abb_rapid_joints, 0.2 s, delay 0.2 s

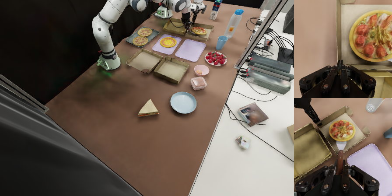R joints 51 49 12 -75 -13 138 2, 403 181 122, 12 23 -97, 89 -46 0, 23. L joints 6 7 -16 -157 10 163 -28, 384 446 39, 0 0 -100, 14 -99 0, 6. Camera 847 -1127 867, -35 43 -83, 83 55 -7
T_ROB_R: MoveAbsJ [51.0,48.7,12.2,-74.5,-12.7,138.3,1.9], vmax, fine, tool0;
T_ROB_R: g_MoveTo 22.6;
T_ROB_L: MoveAbsJ [5.7,6.6,-16.4,-157.0,9.7,163.3,-28.0], vmax, fine, tool0;
T_ROB_L: g_MoveTo 6.1;

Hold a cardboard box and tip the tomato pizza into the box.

T_ROB_R: MoveAbsJ [51.1,47.1,13.5,-68.0,-11.3,119.5,-0.5], vmax, fine, tool0;
T_ROB_R: g_MoveTo 0.4;
T_ROB_L: MoveAbsJ [5.0,6.7,-15.9,-156.8,9.7,163.3,-28.0], vmax, fine, tool0;
T_ROB_L: g_MoveTo 0.0;
